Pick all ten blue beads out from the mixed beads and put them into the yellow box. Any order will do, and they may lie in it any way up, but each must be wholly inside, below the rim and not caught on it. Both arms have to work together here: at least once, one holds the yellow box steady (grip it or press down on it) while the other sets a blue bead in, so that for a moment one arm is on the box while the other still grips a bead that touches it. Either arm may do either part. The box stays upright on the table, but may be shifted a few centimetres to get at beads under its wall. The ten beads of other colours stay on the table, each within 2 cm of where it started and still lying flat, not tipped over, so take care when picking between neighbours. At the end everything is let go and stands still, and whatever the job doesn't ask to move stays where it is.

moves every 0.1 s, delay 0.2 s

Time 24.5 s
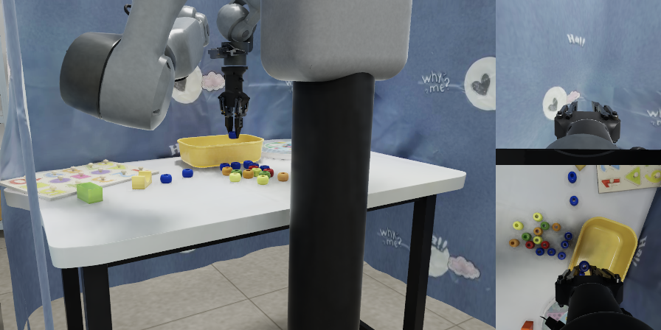C513 R487549557499600502425498566027e548406535 L403492498410508543543500590039e464504377

R489530504500497500490
R497527501500498499490e500531504
R499523499e506529505
R498522498
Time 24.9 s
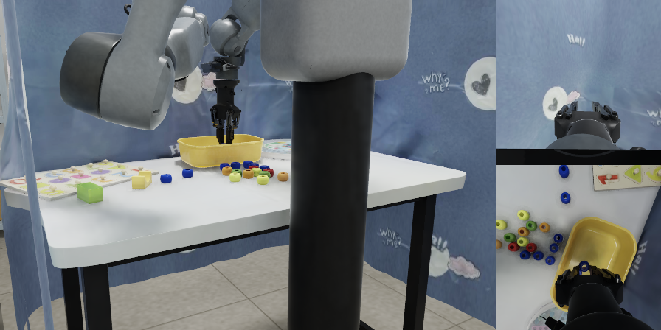C513 R483559560499600503422498562027e545417536 L403492498410508543543500590039e464504377

R499514499500500501515
R498506499500499501515
R501479497501495500512
R504456496502492500500e523470507
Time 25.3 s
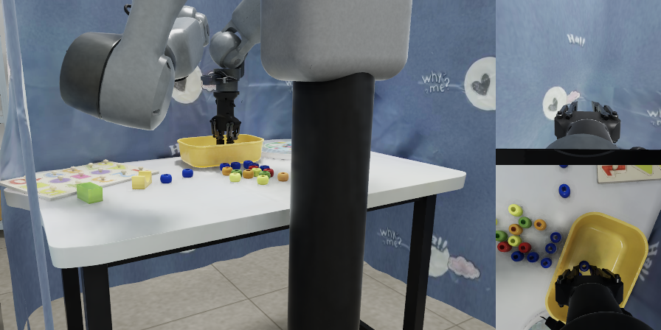C513 R483565560498600502422498563033e547422537 L403492498410508543543500590039e464504377

R510455495503487501500e530467507
R517468490502483502500
R524476486502481500500
R524475488503481499500
